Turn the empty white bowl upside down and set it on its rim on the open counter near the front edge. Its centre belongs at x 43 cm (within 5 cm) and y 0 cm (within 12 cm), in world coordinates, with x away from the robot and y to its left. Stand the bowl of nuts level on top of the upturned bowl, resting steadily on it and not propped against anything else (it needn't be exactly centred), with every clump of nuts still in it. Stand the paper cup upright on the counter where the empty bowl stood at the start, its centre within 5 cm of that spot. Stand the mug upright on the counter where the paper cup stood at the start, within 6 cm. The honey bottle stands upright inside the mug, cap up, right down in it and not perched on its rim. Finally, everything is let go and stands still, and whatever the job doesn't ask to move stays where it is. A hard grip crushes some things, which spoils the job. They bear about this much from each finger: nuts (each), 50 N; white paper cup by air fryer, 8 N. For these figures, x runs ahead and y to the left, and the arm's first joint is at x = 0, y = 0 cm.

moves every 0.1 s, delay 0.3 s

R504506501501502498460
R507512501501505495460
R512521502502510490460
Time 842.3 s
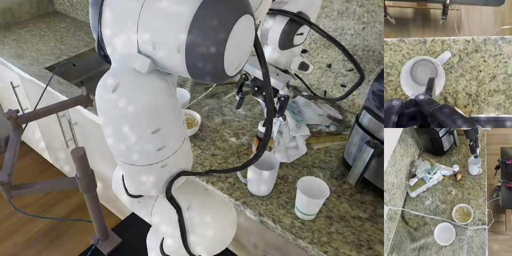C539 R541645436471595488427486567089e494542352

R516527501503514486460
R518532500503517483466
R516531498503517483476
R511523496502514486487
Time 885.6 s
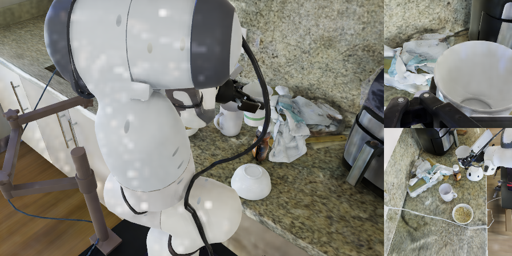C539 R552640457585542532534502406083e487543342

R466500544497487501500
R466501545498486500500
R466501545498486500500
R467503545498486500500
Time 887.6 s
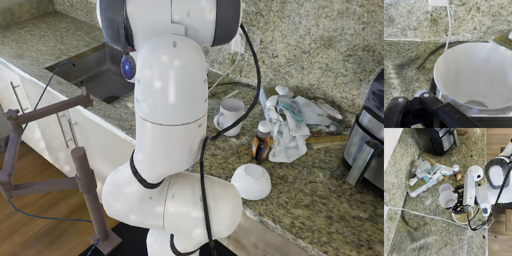C539 R507650514556544571578501438083e493548380

R470529539499488500500
R470530539499488500500
R470532538500488501500
R471532537500488501500
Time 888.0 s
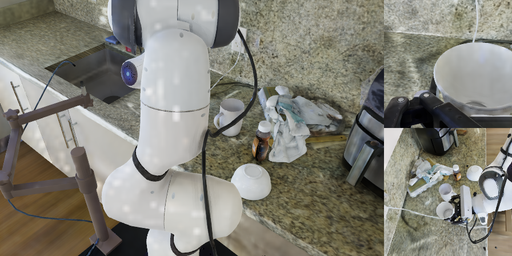C539 R498659525548544576585500447083e494554392

R473535535500488500500
R474538533500489500500
R475538530500490500500
R480528523499492500500
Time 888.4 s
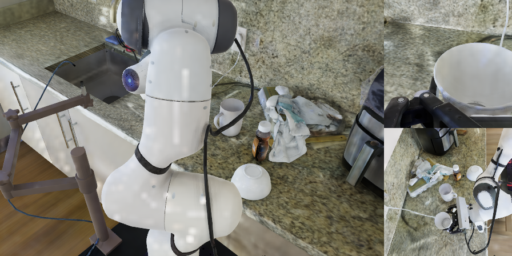C539 R491668534540544580589501455083e495562402

R485526517499493500500
R489522513500494499500
R490521509500495499500
R492517507500496499500
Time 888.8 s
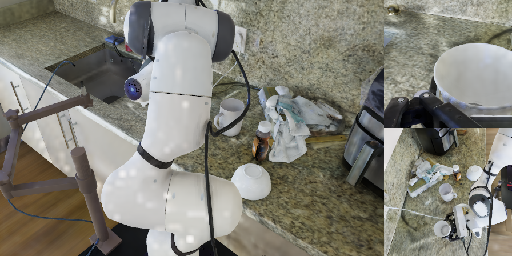C539 R487679541535545582592501460083e495570410

R493514506500496499500
R494510505501497499500
R494508505501497498500
R495506504501497498500
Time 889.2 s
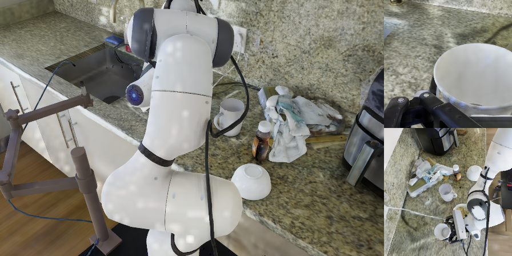C539 R485686542533546583592501462083e496575414

R495505504502497498500
R496505504502497498500
R496506503502497497500
R496504503501497497500
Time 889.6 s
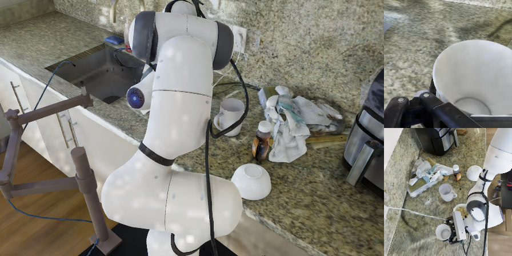C539 R485689543533546582593502462083e496577416

R496502503501497497500
R496498504501498498500
R497496504502498498500
R497496504502498497500
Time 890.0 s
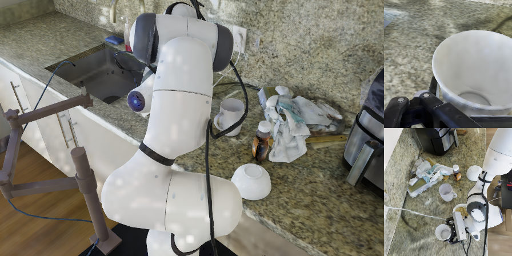C539 R485692543532546583593502463083e496578417

R496497503501497497500
R497498502501498498500
R498498501
hold
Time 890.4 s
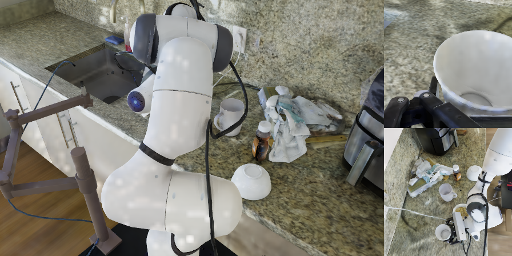C539 R484692543532546583593502463083e496579417

hold
hold
hold
hold
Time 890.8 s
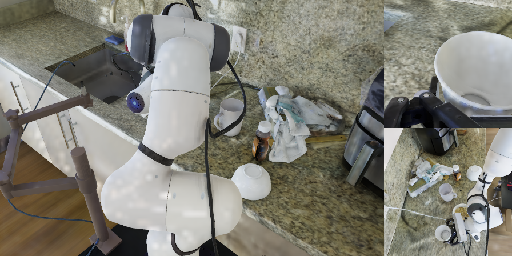C539 R483692544532544584593501464083e494579417

hold
hold
R500499499500500500507
R500499499500500500507
R500499499500500500505
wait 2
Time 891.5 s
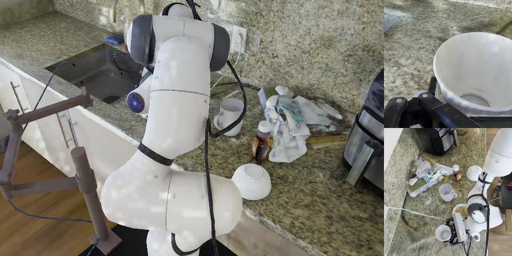C539 R484692544532544584593501464087e494579417

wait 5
R498497494
R497494489
R492489478
R489484468
R486479460
R486475454
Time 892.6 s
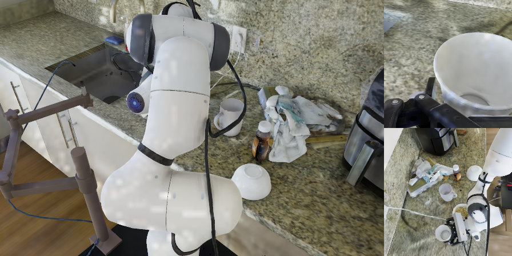C539 R483691543531544584593501465089e494577416

R490473453498506504500
R494472452497511508500
R499471455495516512460
R501472457494518515460
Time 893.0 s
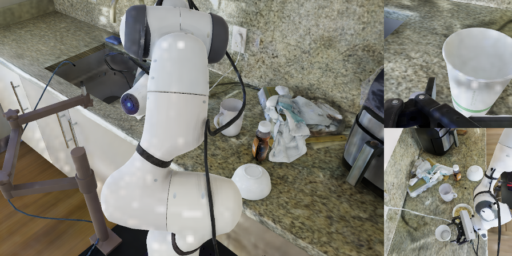C539 R478687534530545584594502466089e492571411

R502475458492519518460
R502477460491519519460
R504478461491518519465
R505479462491518519476
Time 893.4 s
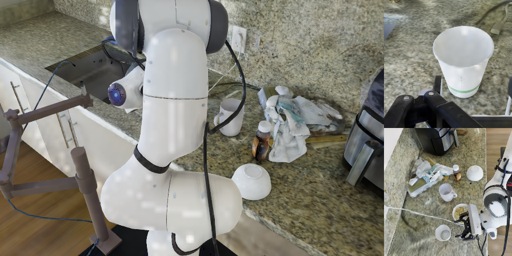C539 R477680524535550579588510454076e491562403

R506481461491517519487
R506482460491517520500
R507484459492516520500
R508485458492516520500
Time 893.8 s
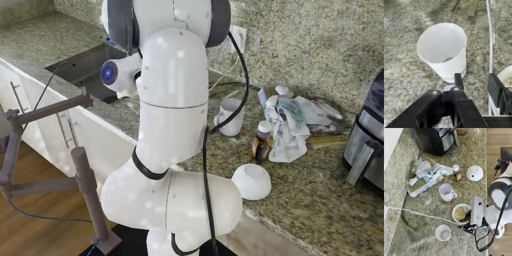C539 R478673514539563567573524436034e491555393

R510488457492517520500
R511491456493517519500
R511495457493517519500
R511499459494517519500
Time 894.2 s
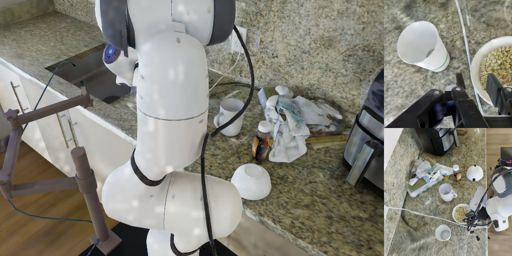C539 R480668504537575555553532421031e491550383

R511505463494516519500
R511508467494516520500
R511513472495516520500
R512516476496516520500
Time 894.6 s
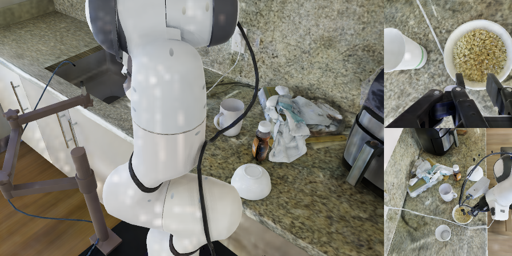C539 R483667493530585543528535411031e491546374

R509512484497510514500
R508513489498508512500
R506512492498507511500
R505513494499506511500
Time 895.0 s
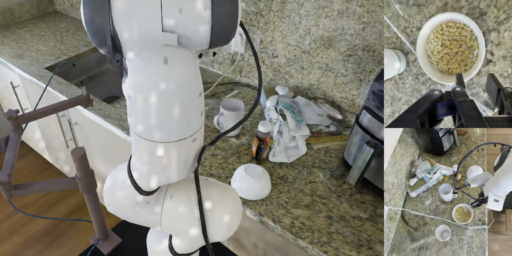C539 R486671483518593532500532405031e491545369

R505512496499504509500
R504512499500502507500
R503512502500501505500
R502513504500500505500
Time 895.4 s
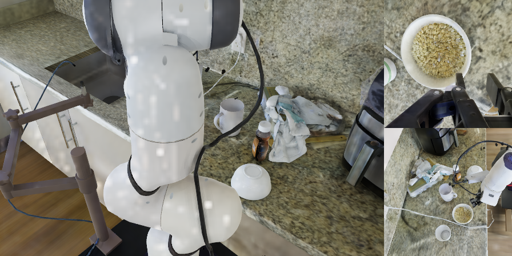C539 R488674479511595528487530405031e491545369

R501514505499500504500
R502514505499500504500
R501512506500499504500
R501508507500499503500
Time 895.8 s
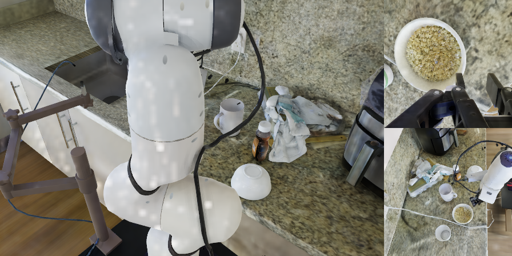C539 R489677478508596528482529406031e492545369

R501506507
R501504506
R500503507
R500503507
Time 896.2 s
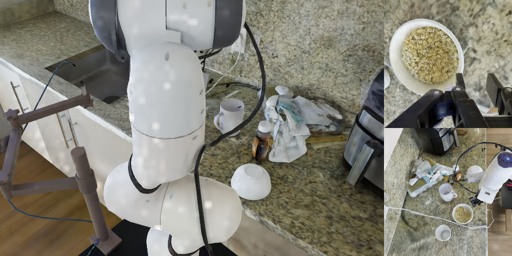C539 R489679478507596527480528406031e492545371

R500503506
R500503506
R499502504
R498501503
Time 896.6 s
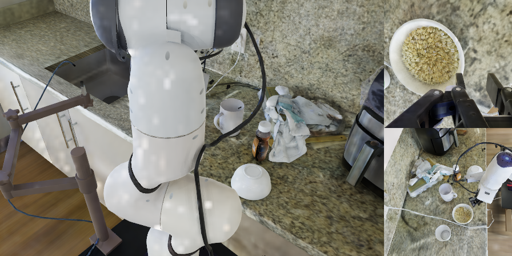C539 R490679478506596527481528406031e493545372

R498500501
R498499500
hold
hold
